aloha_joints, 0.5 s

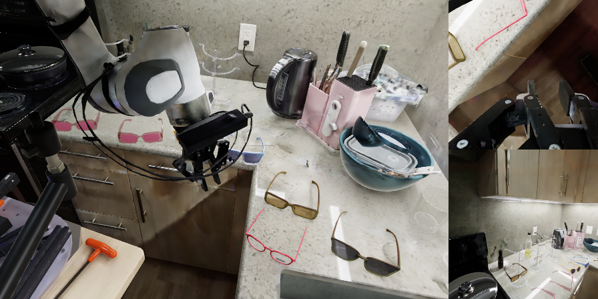R joints -42 19 -15 -139 -38 169 -69, 287 -445 130, -5 -31 -95, -78 61 -15, 30. Camera -165 -603 613, 75 22 -63, 32 -95 5
[-0.733, 0.338, -0.264, -2.428, -0.658, 2.943, -1.205, 0.34]

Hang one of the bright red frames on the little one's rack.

[-0.737, 0.459, -0.399, -2.309, -0.870, 3.035, -1.303, 0.34]
